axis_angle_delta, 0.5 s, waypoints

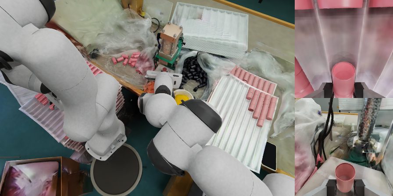R 437 247 73, 74 34 -58, 42 -91 0, 22. L -62 633 84, -52 6 -85, -12 -99 0, 24. Camera -94 26 862, 38 24 -89, 54 -84 0

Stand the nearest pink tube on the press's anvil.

right position: -0.1 0.0 0.0; gripper: 5.0
left rotation: 0.54 0.54 0.64 0.1; gripper: 4.2
